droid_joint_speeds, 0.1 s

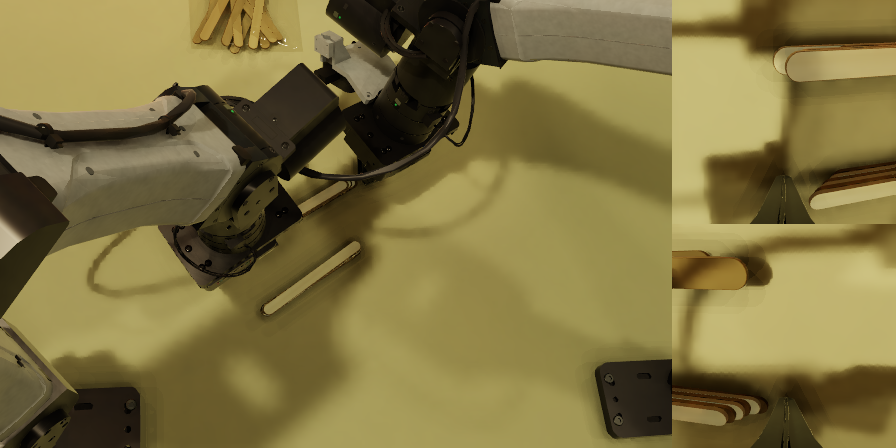R joints 47 118 81 -51 -10 15, 236 -9 13, -11 14 -98, 52 -83 -18, 0. L joints -49 82 36 -33 1 -81, 158 123 13, 12 -16 -98, 52 -83 20, 0. Camera -112 201 711, 38 -22 -90, -9 -98 20

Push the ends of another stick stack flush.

[0.14, 0.05, 0.10, -0.02, 0.01, 0.14, 1.00, 0.00, 0.00, 0.00, 0.00, 0.00, 0.00, 1.00]
